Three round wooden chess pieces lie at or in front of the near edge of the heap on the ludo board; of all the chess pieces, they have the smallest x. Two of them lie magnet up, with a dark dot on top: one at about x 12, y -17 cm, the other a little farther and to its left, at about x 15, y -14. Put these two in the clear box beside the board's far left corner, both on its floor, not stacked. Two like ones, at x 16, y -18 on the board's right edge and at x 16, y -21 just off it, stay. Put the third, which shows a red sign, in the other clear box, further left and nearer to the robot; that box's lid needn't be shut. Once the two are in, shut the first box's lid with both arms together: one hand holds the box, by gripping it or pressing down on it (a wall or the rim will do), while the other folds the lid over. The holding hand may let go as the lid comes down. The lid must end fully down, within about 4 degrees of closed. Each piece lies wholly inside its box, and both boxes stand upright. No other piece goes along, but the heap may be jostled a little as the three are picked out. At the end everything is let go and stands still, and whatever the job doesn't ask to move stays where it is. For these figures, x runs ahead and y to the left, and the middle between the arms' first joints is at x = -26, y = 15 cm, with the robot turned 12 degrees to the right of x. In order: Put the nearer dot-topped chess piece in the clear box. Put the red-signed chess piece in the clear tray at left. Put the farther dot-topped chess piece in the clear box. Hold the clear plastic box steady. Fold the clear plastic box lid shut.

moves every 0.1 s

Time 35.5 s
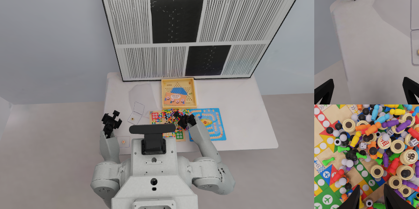C563 R540842383468590529558495581031e595807267 L412813384497563578586541470089e442815244

R495510517502540509500e315541474
R496512514501541509500e315532477
R498518510500537508500e327524482
R499523507499532507500e339517486
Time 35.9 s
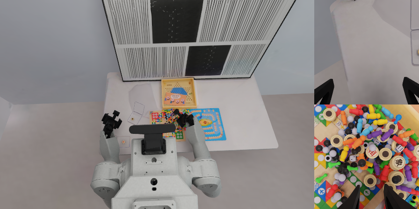C563 R539840388470588537569494572031e575814263 L412813384497563578586541470089e442815244

R499523503498528506500e360511489
R499523499497523506500e380507491
R497520497497519505500e401503493
R496517495497515504500e421500495
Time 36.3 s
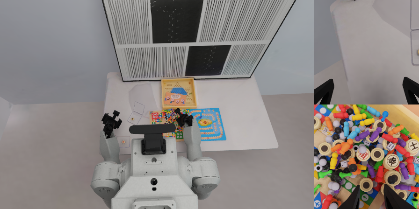C563 R540843389473587542580496560031e555817261 L412813384497563578586541470089e442815244

R495514495497510504500e442499496
R494510495498506503500e463498498
R494505497499502502500
R497501499
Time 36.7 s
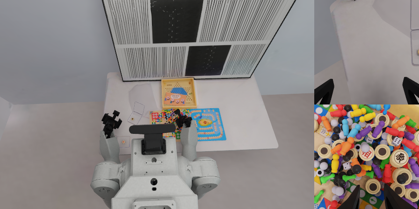C563 R538846388473587541584500554031e542816259 L412813384497563578586541470089e442815244

hold
hold
R502503500500504499500
R502506500500507500500
R500507499500508501500
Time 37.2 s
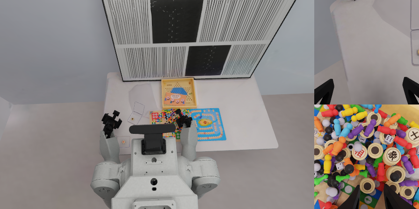C563 R540847389477587543587498550031e540816259 L412813384497563578586541470089e442815244

R495509497499505501500e472496499
R496510498e478497500
R497508499
R496506500
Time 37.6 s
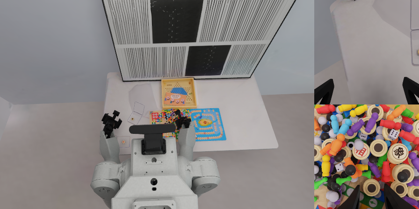C563 R539850388478587543588499547031e533815258 L412813384497563578586541470089e442815244

R499507500
R499507500
R498506500
R497503500
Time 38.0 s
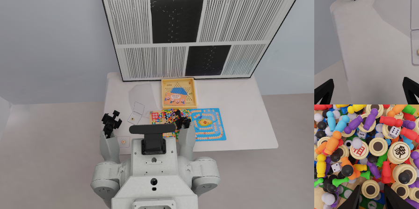C563 R539852388478588543588499547031e533815258 L412813384497563578586541470089e442815244

R498501500
R499500500
hold
R499501500500500501483
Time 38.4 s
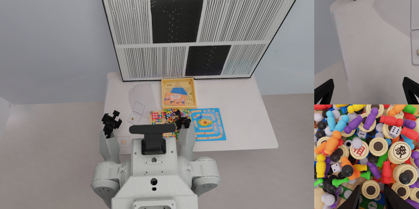C563 R539852388478587543588499547028e532815258 L412813384497563578586541470089e442815244

R499501500500500501483
R499502499500500500490
R500501500500500500493
R500493500500500500493
